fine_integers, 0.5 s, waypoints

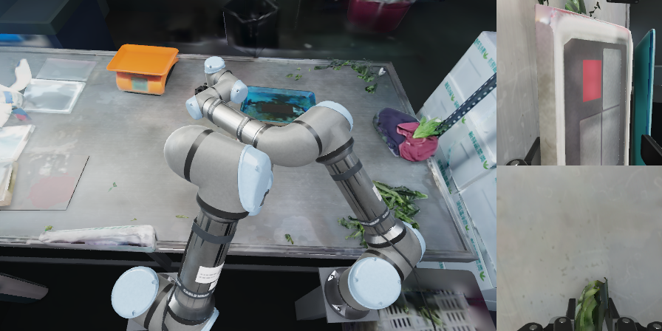R 729 120 16, 0 -1 -100, 94 -33 0, 30. L 569 -63 90, 89 -12 -44, 44 -6 90, 88. Camera -104 41 935, 54 -4 -84, -4 -100 2
72904,11988,1634,25613,18113,-132,3047,56876,-6295,9006,16193,14161,8806,8760

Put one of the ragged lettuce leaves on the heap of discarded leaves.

72917,15144,3665,25616,18121,-122,2937,56875,-6295,8992,16199,14159,8807,8760
